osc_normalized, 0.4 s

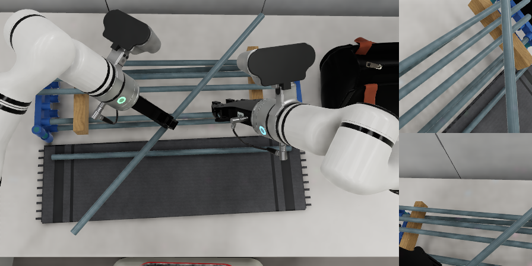R 375 -62 276, 40 38 -84, 27 -92 -29, 20. L 365 38 213, -6 -46 -89, -58 -71 41, 12. Camera 145 -4 981, 25 -2 -97, 0 -100 2

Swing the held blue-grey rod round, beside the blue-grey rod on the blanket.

[0.185, -0.137, -0.001, -0.162, -0.140, 0.458, 0.36, -0.156, 0.047, -0.090, 0.084, -0.123, -0.529, 1.00]
